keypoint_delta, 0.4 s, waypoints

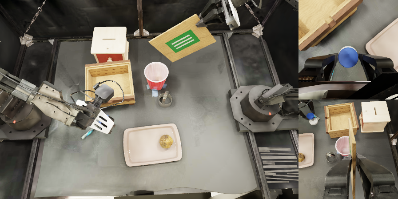R 151 475 492, -79 62 -3, -3 1 100, 5. L -172 715 259, 21 93 30, 84 -1 -54, 44. Camera 818, -1 90 43, 100 1 0

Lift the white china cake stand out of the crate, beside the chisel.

R500500500500500505500500494 L499530501488499511514498493
